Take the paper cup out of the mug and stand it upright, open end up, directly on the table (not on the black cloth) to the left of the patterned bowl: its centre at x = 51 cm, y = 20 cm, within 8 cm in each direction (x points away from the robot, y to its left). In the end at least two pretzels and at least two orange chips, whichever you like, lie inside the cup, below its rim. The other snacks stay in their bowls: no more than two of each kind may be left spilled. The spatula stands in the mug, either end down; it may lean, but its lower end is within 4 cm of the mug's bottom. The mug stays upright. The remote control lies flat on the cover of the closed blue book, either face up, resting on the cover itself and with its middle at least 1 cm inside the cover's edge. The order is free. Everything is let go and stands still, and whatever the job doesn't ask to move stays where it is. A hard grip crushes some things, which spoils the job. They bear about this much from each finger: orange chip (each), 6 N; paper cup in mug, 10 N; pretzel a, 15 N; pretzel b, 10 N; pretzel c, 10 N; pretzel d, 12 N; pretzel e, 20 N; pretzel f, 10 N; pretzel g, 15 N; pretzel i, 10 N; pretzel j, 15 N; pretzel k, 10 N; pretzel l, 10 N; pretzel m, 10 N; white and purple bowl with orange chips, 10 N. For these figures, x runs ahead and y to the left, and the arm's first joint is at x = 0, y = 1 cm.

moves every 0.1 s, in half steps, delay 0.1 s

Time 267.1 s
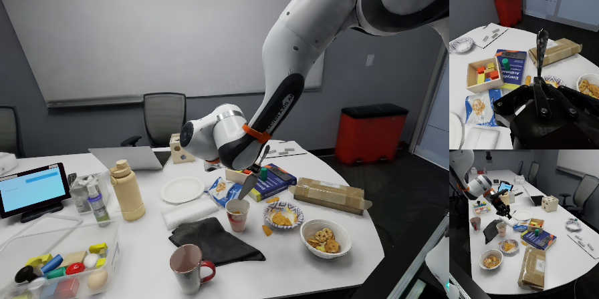C524 R523602427560562551561505421007e569484358

R507492503
R504496499
hold
R499504498
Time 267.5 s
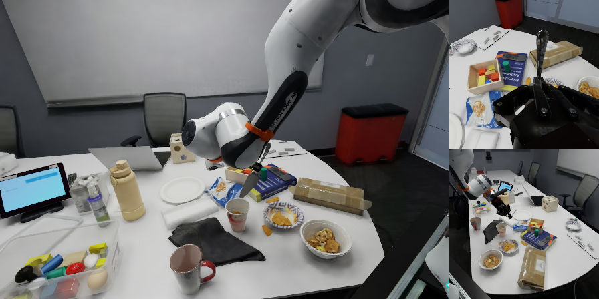C524 R525600428560561552562505422007e570483358

R496506498
R494506499
R494506499
R494506499
R496506501
R494506499
R494506499
R494506499
R501506502
R509508503501502504493
R528512505499502506493
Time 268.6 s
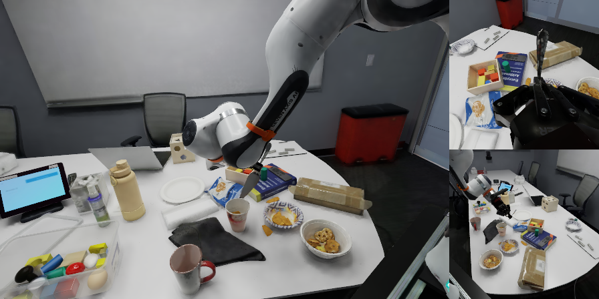C524 R525600428560561552562505422007e571482358

R546514507498502508493
R567522510497504509493
R582526509496504512493
R571520507497502509493
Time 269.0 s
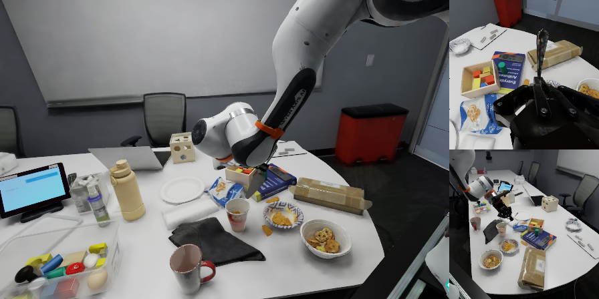C524 R533603429558564550561505421007e575480359

R573524508495502511493
R575530507496502512493
R568530507496502512493
R573536508496504512493
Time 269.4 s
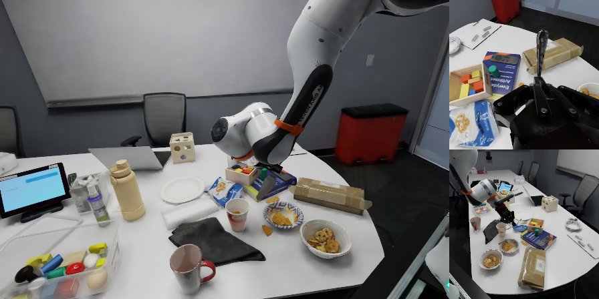C524 R544608431556568547560505421007e580476360

R574540510495504513493
R570540510495504513493
R571544512495504513493
R574546512496504515493
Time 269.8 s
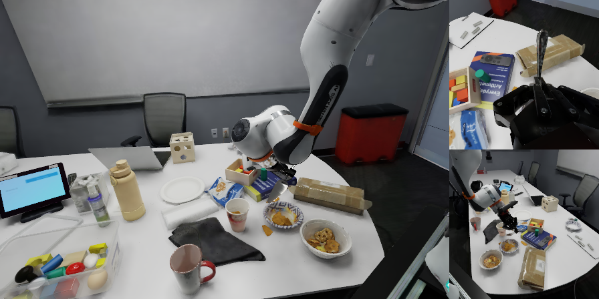C524 R556615432553573544559505420007e584475362

R564542512497504514493
R564544512495504513493
R557544512496504512493
R540534512498502511493
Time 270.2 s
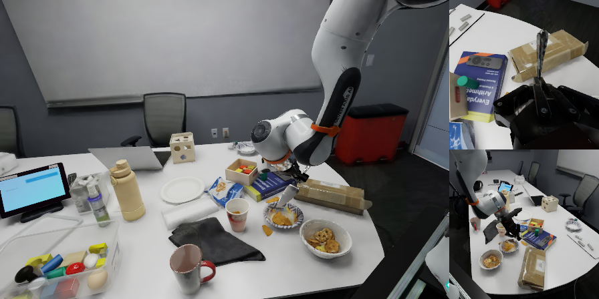C524 R566622432549577540558506419007e587474365

R528536512498502508493
R519538514498502508493
R512534514500504507493
R506538515501504504493
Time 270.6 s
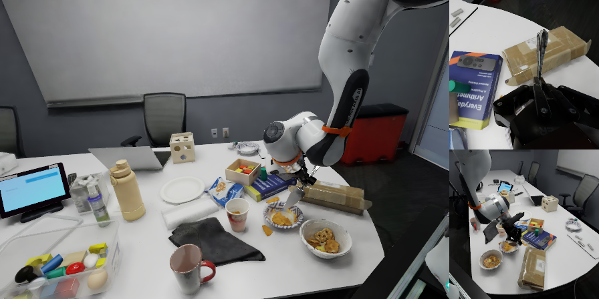C524 R571626432546580539558506419007e588475367

R501540516
R497538517499502503493
R496534519
R494532523
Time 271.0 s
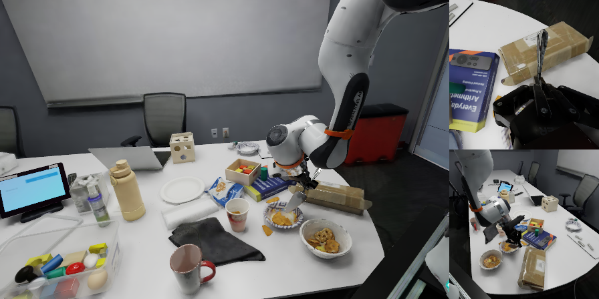C524 R572630431545581538558506419007e588476368

R495530528
R493532529
R493530529502504503493
R492528527
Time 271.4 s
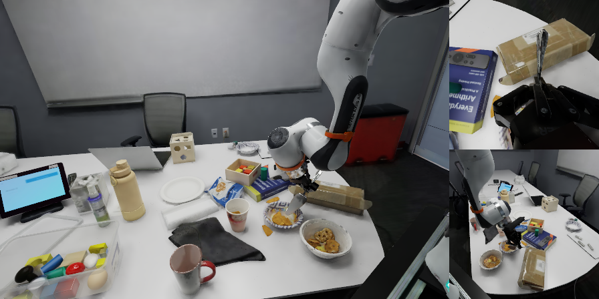C524 R572632431545581537558506418007e587477369

R493524529
R493518529
R493516529
R492514527
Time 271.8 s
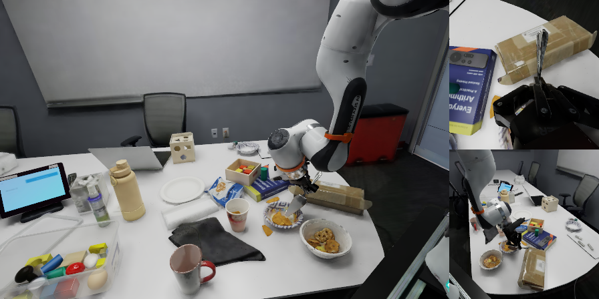C524 R572633431544582537557506418007e586478370

R492514527
R492514527
R492514527
R492514527
R493514525
R494512516
R496508508
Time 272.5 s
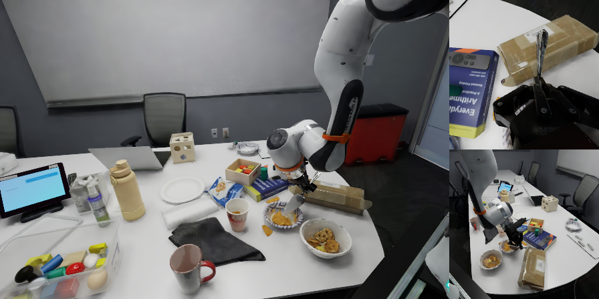C524 R572635434544582537556507418007e586479371

R497502502
hold
hold
hold
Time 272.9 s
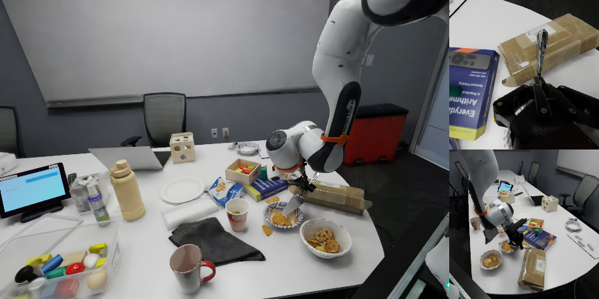C524 R571635434544582537556507418007e585480372

R499498498
R499500498
R497502499
R499504498
R497508499
R496510498
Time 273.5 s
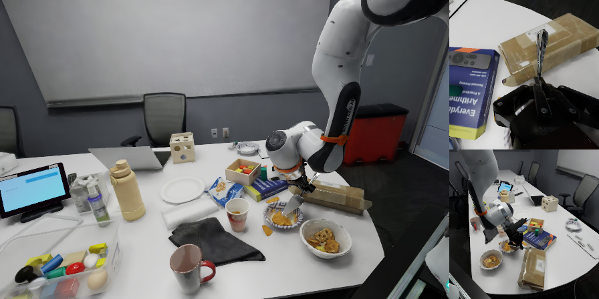C524 R571636434544582537556507418007e584480372

R496512498
R494512499
R494512499499498503493
R494510499
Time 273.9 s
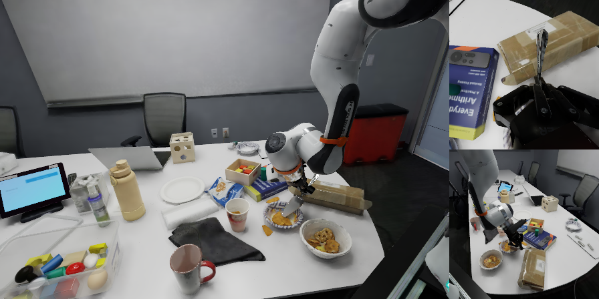C524 R570637434544582537556507418007e584481373

R496508498
R495508496499500503493
R492506496
R492506496498500504493
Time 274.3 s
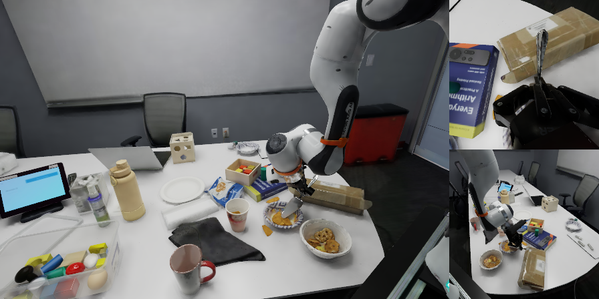C524 R570638433542583537557508418007e583482373

R492506496
R492506496498500504493
R494506495497500502493
R494506495495502503493
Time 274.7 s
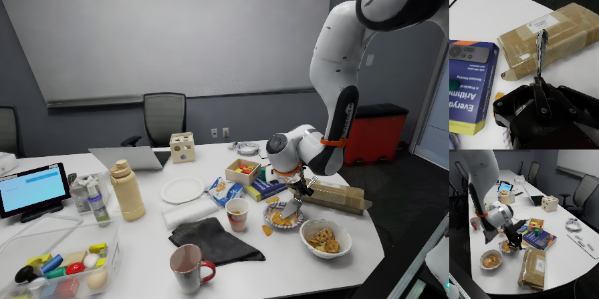C524 R568639433541584537557508418007e583482373

R494506495
R493506493496502505493
R493506493496502505493
R494506492495502506493
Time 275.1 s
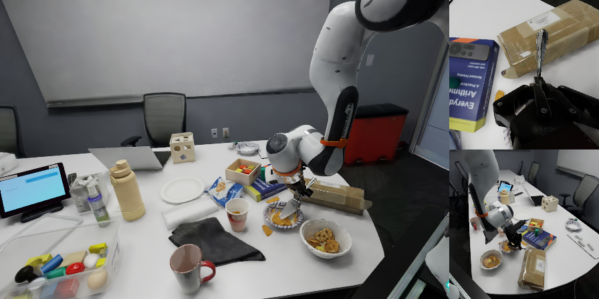C524 R567640432539585536557509418007e583482373

R497506492495502503493
R497506492495502503493
R499506491495502503493
R499504491495502503493
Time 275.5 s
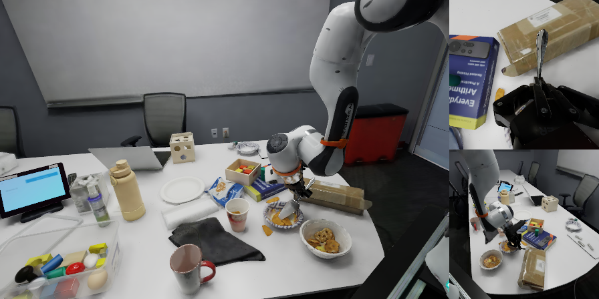C524 R566640432538586536557509418007e583483374

R500504493
R503502493
R503502493
R503502493
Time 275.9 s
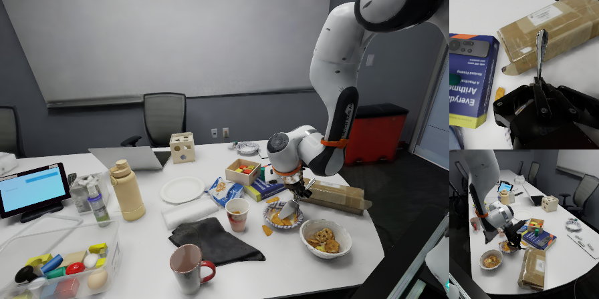C524 R566641432537586535557509418007e583483374

R503502493
R503502493
R503502493
R500500493
R500500493
R499498496
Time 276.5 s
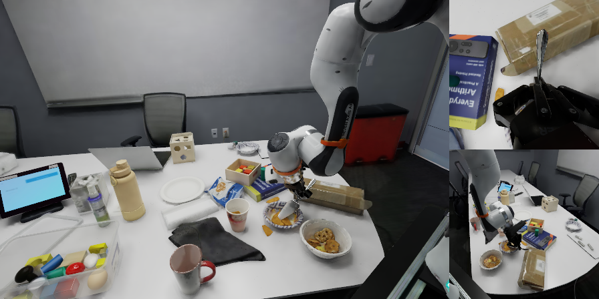C524 R566641432537586534555509417007e584483374

R501498497
R501498497
R501498497
R501498497
hold
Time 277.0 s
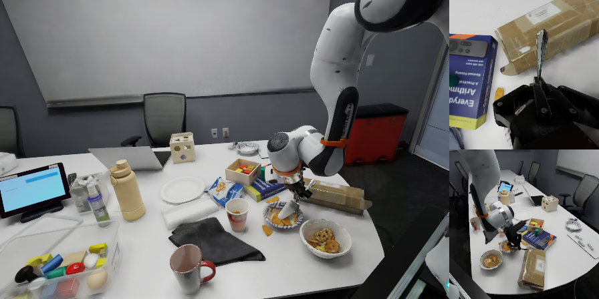C524 R566641431537587534556509417007e584483374

hold
hold
hold
hold
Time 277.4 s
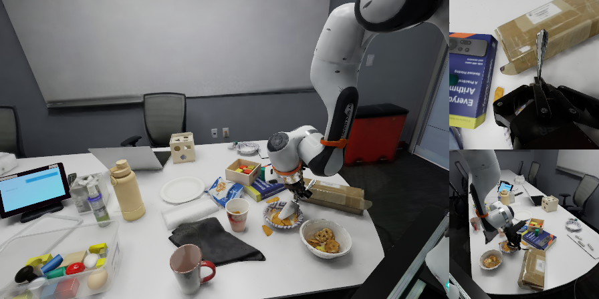C524 R566641431537587533556508418007e584483375

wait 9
R502498499498500501493
hold
R501498497498500504493
hold
R499496498496500505493
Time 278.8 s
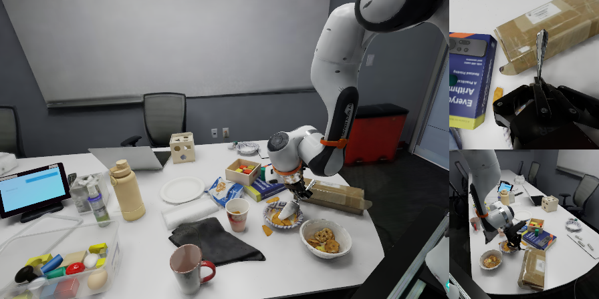C524 R567641431537587533556507417007e584483375

R496498498497500507493
R493498497496500508493
R492500496496500508493
R492500496496498508493
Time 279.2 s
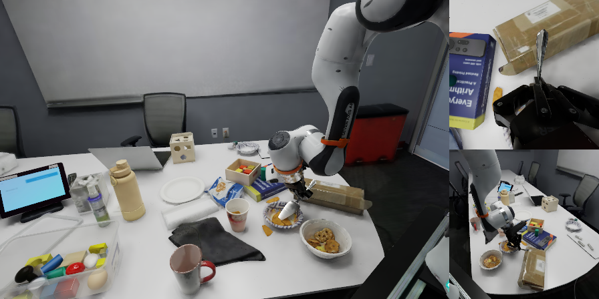C524 R567641431536588531555507417007e585482375

R489500495496498508493
R489502495496500508493
R488502493497500507493
R488502493498500508493
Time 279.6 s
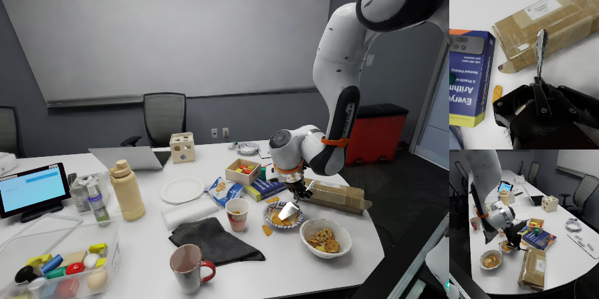C524 R566642430534589530555507417007e585482376

R488502493497498509493
R489504495497500509493
R492504496496500508493
R489504495497500507493
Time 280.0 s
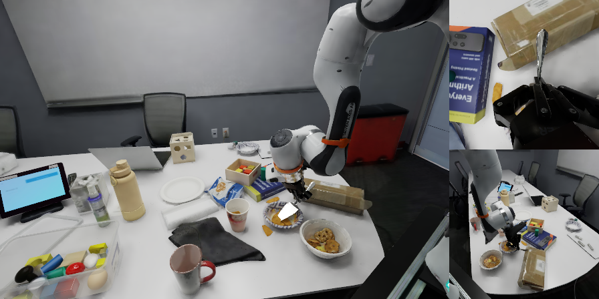C524 R565642429532590529555507417007e586482376

R489504495497500507493
R488504493496498508493
R488506493496500508493
R491506494496500508493
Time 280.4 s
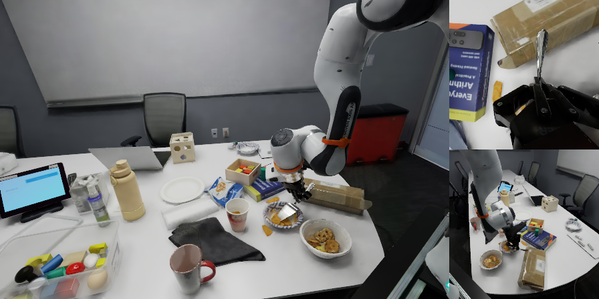C524 R564643429530591528555507417007e586482376

R492504496497500507493
R493504497497498507493
R493504497
R494504499
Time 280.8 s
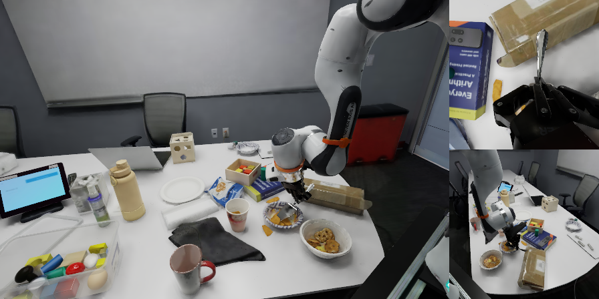C524 R563643428528592527555508417007e586482376

R496502501
R496502501
R496502501
R496502501
R496502501
hold
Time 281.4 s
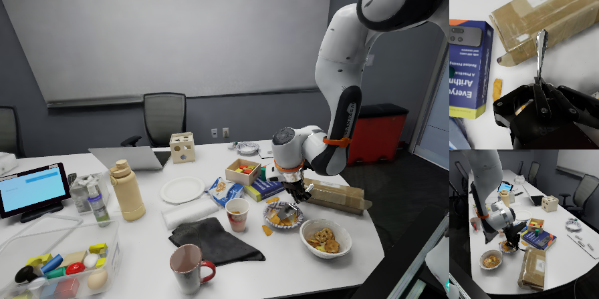C524 R563643428527592527555508417007e587482377

hold
hold
hold
hold
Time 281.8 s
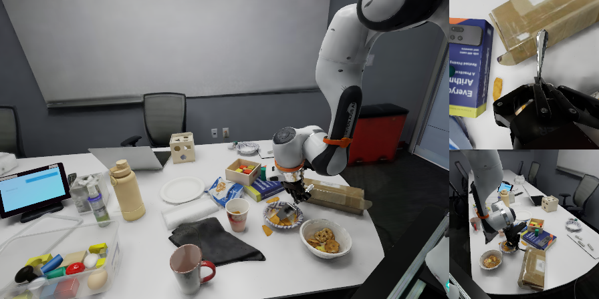C524 R562643428526593526555508417007e587482377

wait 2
R500502500
hold
R497502499
R496502498
R496502498498502501493
R495504496
R495504496498502504493
R495504496496502505493
R496504498496502505493
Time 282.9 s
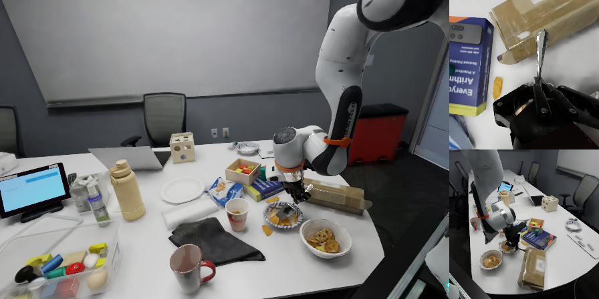C524 R562643428525593526555508417007e587482377

R498504497496502505493
R497504495496502505493
R497502495496500505493
R495502496495500503493
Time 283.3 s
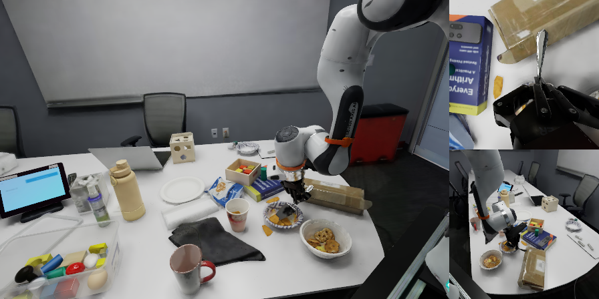C524 R561643428522594525555509417007e588482377

R495500496495502503493
R495500496495502506493
R493500493495502506493
R494500492495502506493
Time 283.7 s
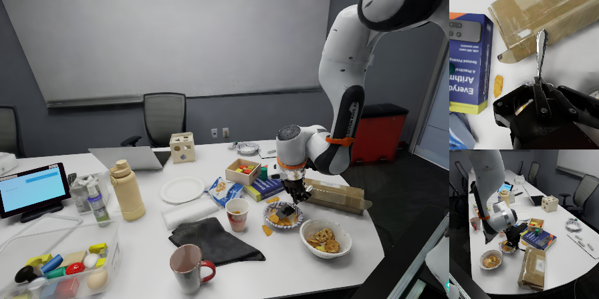C524 R561643428520595523556509417007e589482378

R494500492493502505493
R494498492493502505493
R494498492493502505493
R494498492496504505493
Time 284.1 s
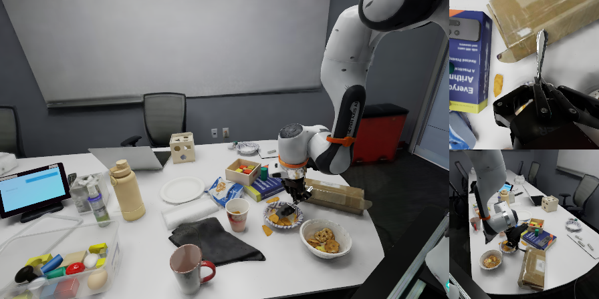C524 R561644428518596521556508417007e590482379

R495496493496504505493
R495496493495502506493
R495496493495502506493
R495494493495502506493
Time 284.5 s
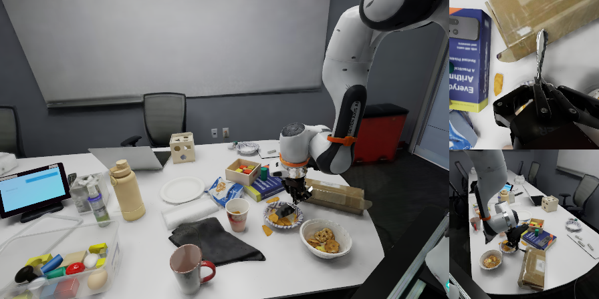C524 R561644428515597520555508417007e591482380

R497494492495502506493
R497492492495502506493
R497490492495502506493
R498488494495504506493
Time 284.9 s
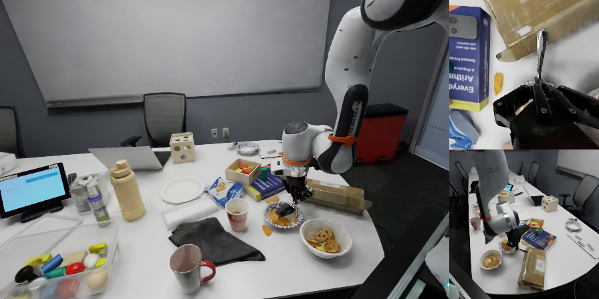C524 R561644428512598518555508417007e593482381

R497488495495504506493
R497486495495502506493
R497486492496502505493
R497484492496502505493
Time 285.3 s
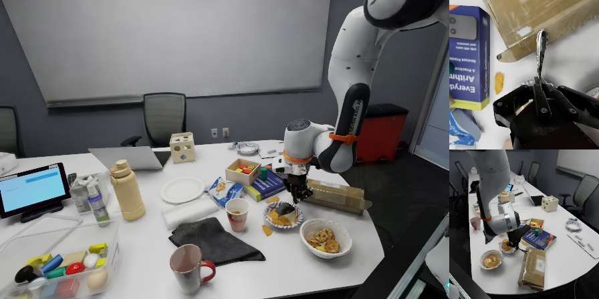C524 R561643428509598516555508417007e595482382

R497484492495502503493
R497484492495502503493
R497486492
R499488491
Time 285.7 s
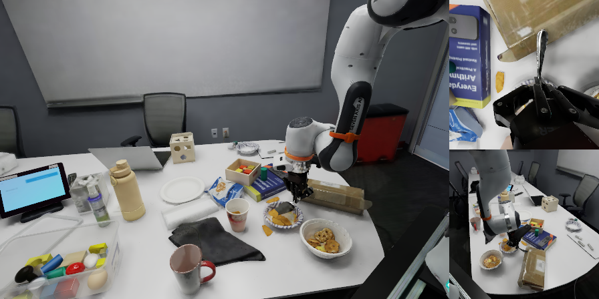C524 R561642428507599514554508416007e597481382

R497490492
R497492492
R497492492
R497492492
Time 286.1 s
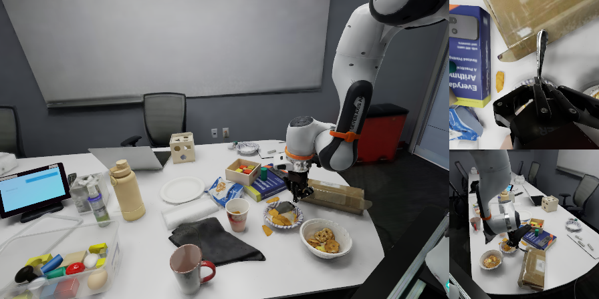C524 R561641428507599514554508417007e598481382

R497492492
R498492494
R498492494
R499494496
R499494496
R499496496
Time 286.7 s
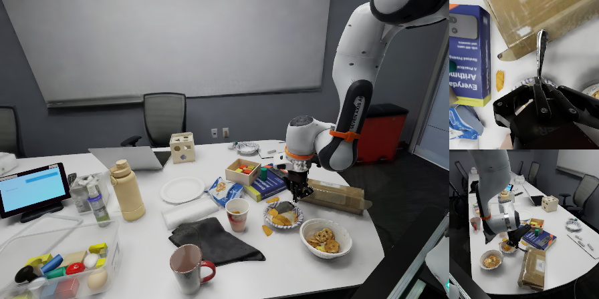C524 R560641427507599514554508416007e598481381

R499496496
R502496496
R502496496
R501496497
R501496497
R501496497
R501496497
R501496497
R501496497
R501496497
R502498499
R504498499
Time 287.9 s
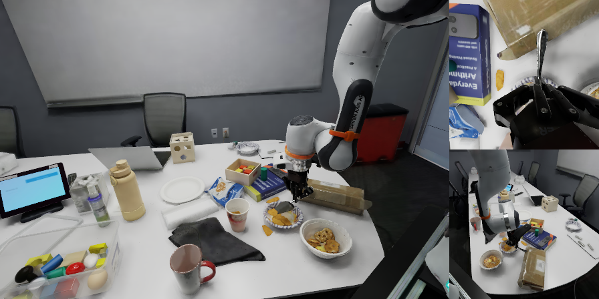C524 R560641427506599514554508416007e598480381

R504500499
R504500499
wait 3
R501498502
R501496502
R499490503498500501493
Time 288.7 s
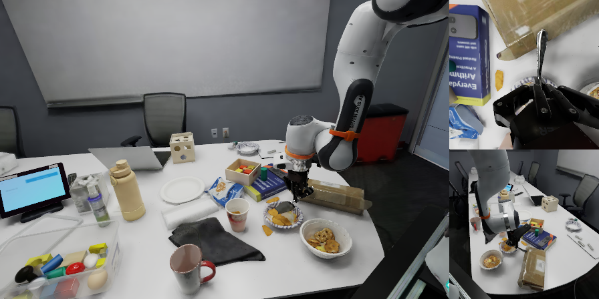C524 R560640427507599513554508416007e598480381

R497486502
R497480502
R496476501
R493470500
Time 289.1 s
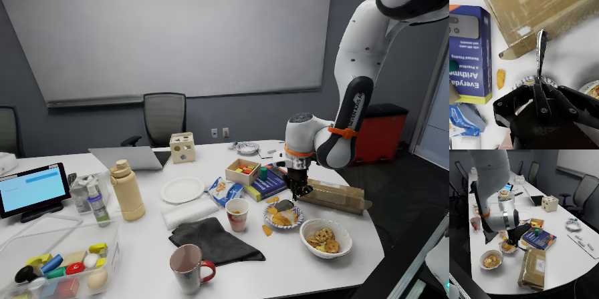C524 R560638427506599513553507416007e600478380

R490466500
R486464500
R484462501
R479464502
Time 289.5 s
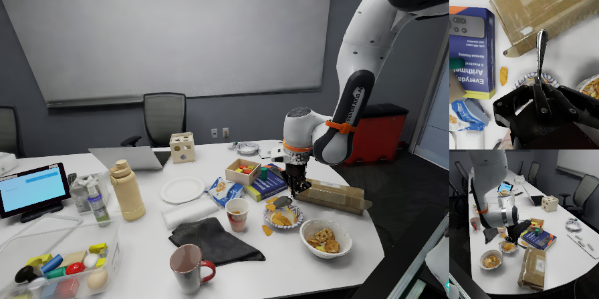C524 R557633427506599513553507416007e602476377

R477464501
R471468503501498502493
R466472504
R460478506
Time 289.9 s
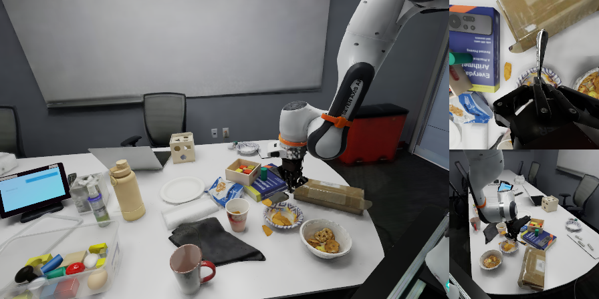C524 R554628427506599513554507416007e602473374

R456484506
R447490512
R440494515
R436498517500498500493
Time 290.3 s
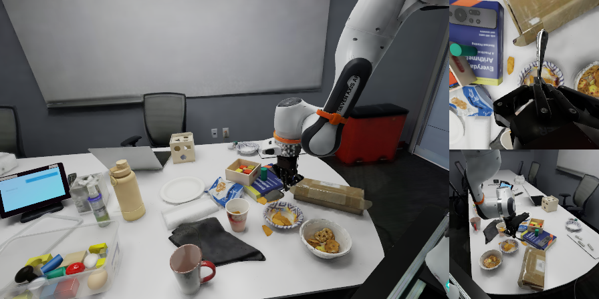C524 R548625426506599513554508416007e602473373

R431502516
R430508514
R430514514
R444518514
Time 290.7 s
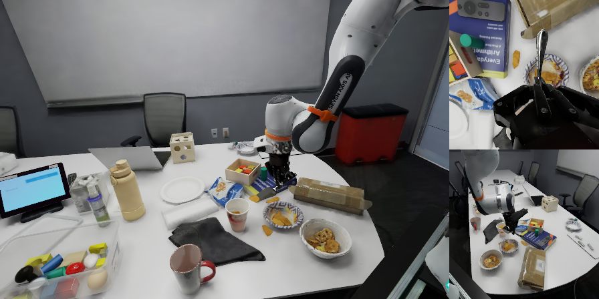C524 R541623427506599513556508417007e600473373

R447520515
R451520514
R454520514
R456520513500502500493
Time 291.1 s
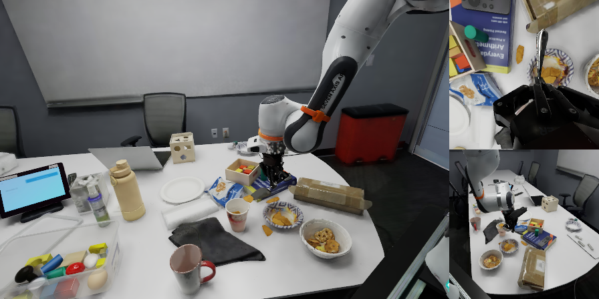C524 R536623427506599513556508418007e598475374

R457520512
R457520512
R459518511
R459518511
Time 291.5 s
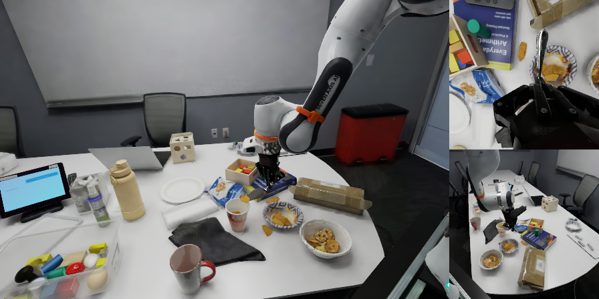C524 R533623428506599513558507419007e597476375

R464518510
R466520511
R472520509
R475520510
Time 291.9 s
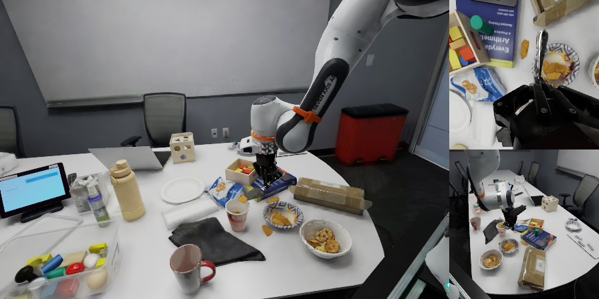C524 R531623428506599514558507419007e596476375

R477518509
R478518507
R478518507
R478518507
R478518507
R478518507
